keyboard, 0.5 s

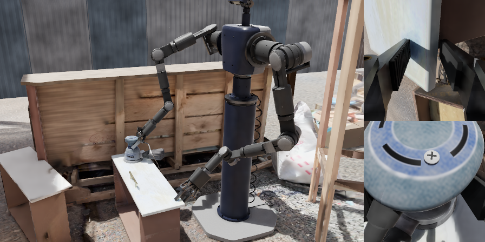R -308 859 1909, -68 71 -17, -25 0 97, 59. L -11 959 1455, -68 67 -30, 61 74 27, 34. Camera 1333, 0 34 94, 100 0 0

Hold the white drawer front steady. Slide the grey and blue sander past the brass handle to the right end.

R> a1 r1 z15 L> d2 f3 w1 l1 z40
